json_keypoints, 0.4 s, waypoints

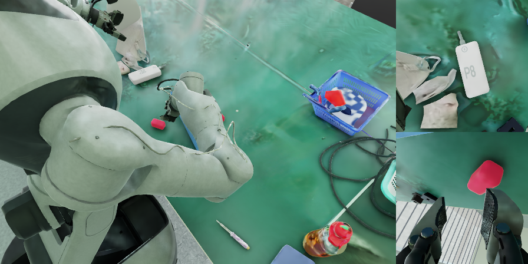R 300 98 78, -11 52 -85, -59 -72 -37, 37. L 351 445 247, 74 -31 -59, -39 -92 0, 121. Camera 3 -475 847, 36 45 -82, 78 -62 0
{"right": {"points": [313.9, 36.0, 179.5, 317.1, 118.8, 88.2, 283.8, 77.7, 67.4]}, "left": {"points": [261.9, 482.8, 318.6, 323.2, 380.3, 247.2, 378.3, 509.7, 247.4]}}

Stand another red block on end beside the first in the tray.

{"right": {"points": [305.5, 53.1, 168.4, 310.2, 102.6, 55.6, 261.8, 73.8, 55.0]}}
